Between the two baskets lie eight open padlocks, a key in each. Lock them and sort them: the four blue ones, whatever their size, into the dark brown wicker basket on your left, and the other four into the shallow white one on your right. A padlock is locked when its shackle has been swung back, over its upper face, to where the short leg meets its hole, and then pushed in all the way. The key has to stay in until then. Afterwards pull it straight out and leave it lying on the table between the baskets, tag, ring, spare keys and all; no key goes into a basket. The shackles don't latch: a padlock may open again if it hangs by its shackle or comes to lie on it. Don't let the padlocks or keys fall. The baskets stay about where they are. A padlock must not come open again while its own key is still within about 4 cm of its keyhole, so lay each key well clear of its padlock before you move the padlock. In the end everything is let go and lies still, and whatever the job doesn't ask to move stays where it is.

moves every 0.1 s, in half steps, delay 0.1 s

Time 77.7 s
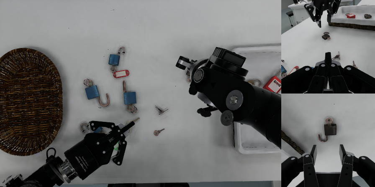C584 R540660285511594533409497541048e553551234 L495650249577532555448479583000e406597176

R500530503e508540494
R499512494
hold
hold
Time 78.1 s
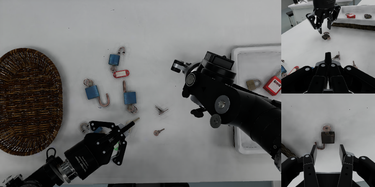C584 R538667285511594533408498538048e552559233 L495650249577532555448479583000e406597176

hold
R500516503
R501534506
R499538502
R498534496
R500524497
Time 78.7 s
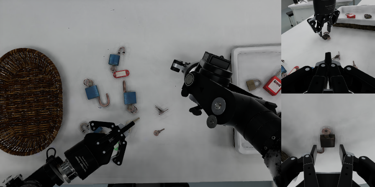C584 R538672286511594533407498538048e553567231 L495650249577532555448479583000e406597176

R499518494
R500510497499502502460
R500504497499502502460
R498502499500500500465
